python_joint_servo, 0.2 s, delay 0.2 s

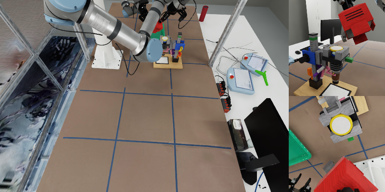R joints 53 -21 83 -143 159 52, 473 13 408, -53 30 -80, -40 -91 -8, 23. L joints -25 -87 -107 -186 -85 -21, 377 229 266, 46 -82 -34, -88 -48 0, 37. Camera 410 -1103 1005, -3 57 -82, 100 6 1
right.servo_j([0.926, -0.368, 1.450, -2.490, 2.775, 0.915])
right.gripper.move(0.023)
left.servo_j([-0.439, -1.519, -1.872, -3.243, -1.490, -0.363])
left.gripper.move(0.037)

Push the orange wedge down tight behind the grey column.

right.servo_j([0.876, -0.198, 1.306, -2.320, 2.243, 1.506])
right.gripper.move(0.000)
left.servo_j([-0.439, -1.520, -1.871, -3.243, -1.490, -0.363])
left.gripper.move(0.038)
